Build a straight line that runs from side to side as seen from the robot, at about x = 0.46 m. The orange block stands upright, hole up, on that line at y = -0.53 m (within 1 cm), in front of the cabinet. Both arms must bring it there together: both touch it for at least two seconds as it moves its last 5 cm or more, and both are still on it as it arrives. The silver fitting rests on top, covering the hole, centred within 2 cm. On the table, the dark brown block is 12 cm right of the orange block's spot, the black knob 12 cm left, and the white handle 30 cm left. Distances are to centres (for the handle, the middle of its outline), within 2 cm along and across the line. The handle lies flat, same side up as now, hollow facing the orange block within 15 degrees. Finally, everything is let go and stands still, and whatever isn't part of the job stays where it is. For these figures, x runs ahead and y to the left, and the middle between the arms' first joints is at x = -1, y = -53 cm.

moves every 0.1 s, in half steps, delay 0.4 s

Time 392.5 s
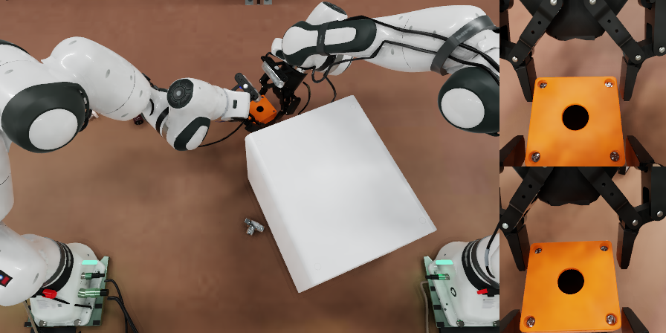C567 R504748401453582468445501583089e596627342 L496747397548582531554499416089e407616332

R504484496 L490482494
R508466496 L482468488
R516440496 L466444480
R524414496 L452422474
R542402498 L432414472500496502500
R558400498 L416414472498492504500
R580418500 L400432474490480506500
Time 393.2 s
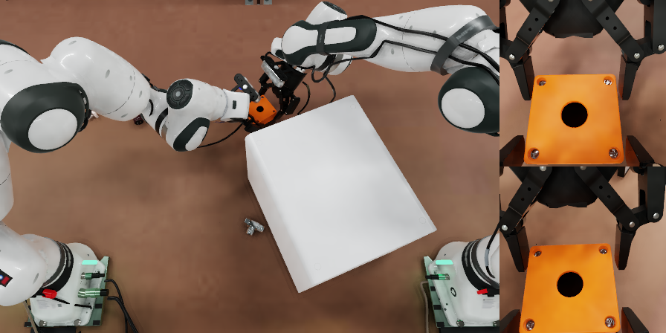C567 R504747401452582468445501584089e597626341 L496746396548582531554499416089e405614331

R596436502 L392450478482470510500
R606454504 L388468484478462510495
R612464506 L388478492478458510495
R612470508504496496500 L388484494480456508492
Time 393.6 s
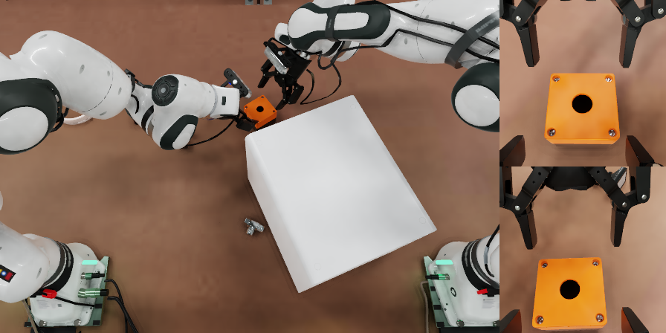C567 R507733404451581468445500584089e600621339 L487736394548582532557498418089e398607326

R612470508504494496500 L388488498480454508500
R612470506504494496500 L390488498482452508495
R612468506506494496500 L394486498484452508500
R612468506506494496500 L400482494484452508495
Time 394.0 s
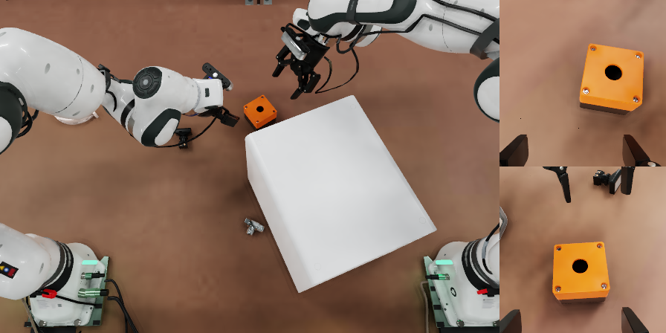C567 R519727408450580468447501585089e606616338 L472734393539587531572493431084e393600319

R612468506506494494500 L402480492486452506500
R612468506504494494500 L402480492486452504500
R612470506504494494500 L402482492488454504500
R612470506506494492500 L400484494490454506495
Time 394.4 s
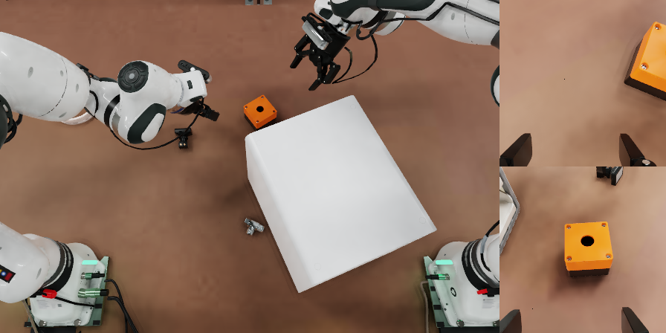C567 R531722412449580468447501585089e612613337 L456735395527591531586492450079e391596314

R612472508506494492500 L400484496490454506495
R612472506506492492500 L404484496492454506494
R612470506504492492500 L406482496492454504500
R612470508504492494500 L406482496494454504500
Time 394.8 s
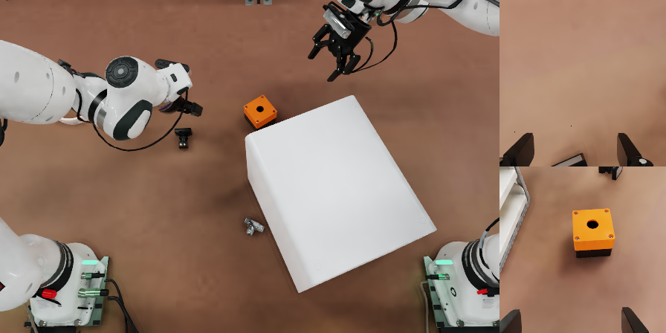C567 R544718416449580468448501585089e616610336 L441735395516594531596492473076e389594309

R610470512504494494500 L406482496496454504500
R604470514506494494500 L410482496498456504495
R594472514506494492500 L422482494498460504495
R580476510504492492500 L436482494498466504495
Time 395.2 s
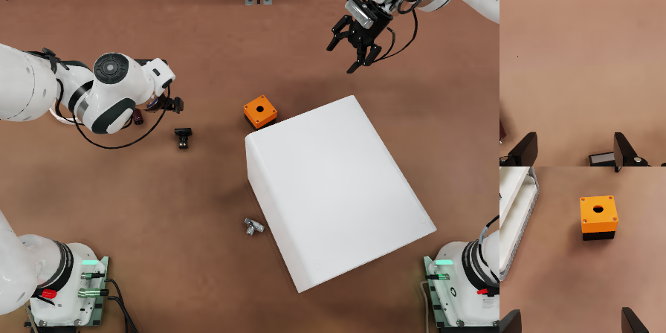C567 R557714419449580468448501585089e621608335 L426735396505595530600495497070e386593307

R566480506504492492500 L450482494498472502500
R558484504504492494500 L462482496500478502500
R552488502504492494500 L468482496500482500500
R548492500504492494500 L474482496500486500500
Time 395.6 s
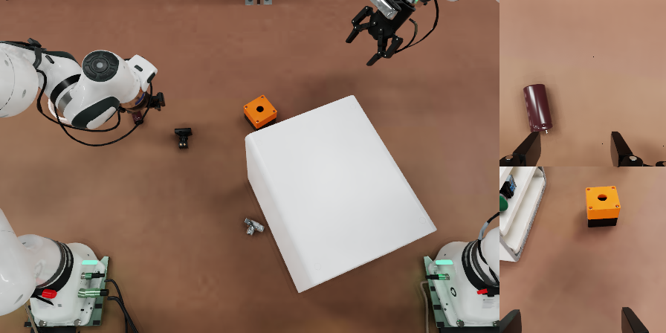C567 R569710423449580469448500586089e624607335 L413736397496595530598499519065e382592306

R544494500504492492500 L478482496500488500500
R538496498504494492500 L484482496500492500500
R538494498504494492500 L484482496500492500500
R538494498504494492500 L482482496500492500500
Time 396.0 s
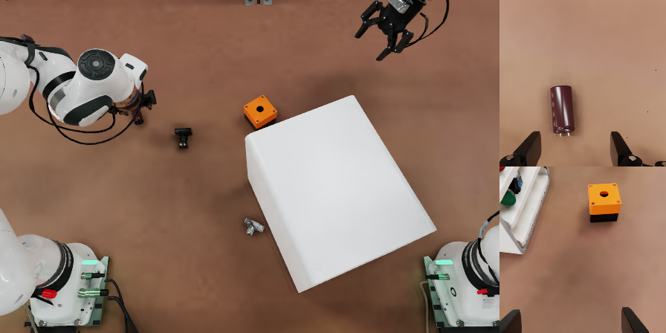C567 R574708424449580469448500585089e626607335 L407736397491595529596500529065e381591306

R542494498504492494500 L480482496500490500500
R538494496504492494500 L484480498500492500500
R534496496502492494500 L490480498
R528498494502494492500 L494480498
